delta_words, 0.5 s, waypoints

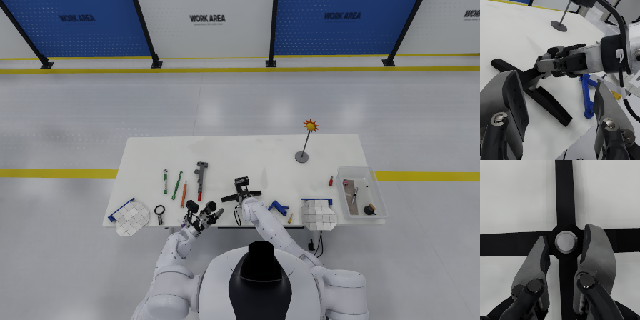R -21 1250 608, -25 69 68, 96 12 23, 30. L -135 1168 503, 69 -4 72, 64 -44 -63, 60. Camera 1335, -2 84 55, 100 3 0

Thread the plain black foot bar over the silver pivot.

R left 6 down 6 near 3 tipaway 1 ccw 1 tipright 5 close 30 L right 0 tipaway 0 close 1
